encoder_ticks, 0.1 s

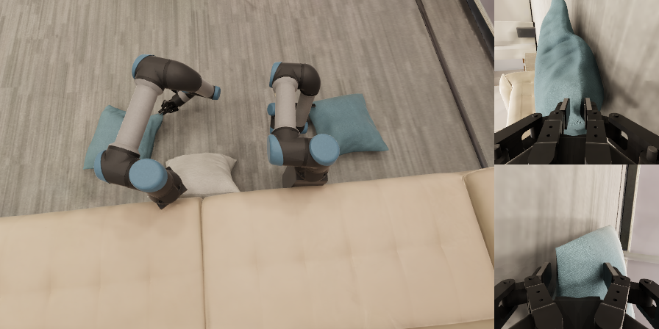R joints -273 13 88 -227 -150 -41, 467 -511 72, 10 -91 -41, 6 -40 91, 61. L joints -144 -5 69 -93 -47 -68, 565 406 105, -32 88 -35, 9 -34 -93, 18. Camera -294 10 1534, 30 -5 -95, -15 -99 0
-1059,2197,3046,-537,346,1577,61,405,1988,2835,992,1510,1279,18

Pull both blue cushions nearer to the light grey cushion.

-1052,2181,3032,-477,333,1619,30,402,1989,2827,998,1507,1279,0
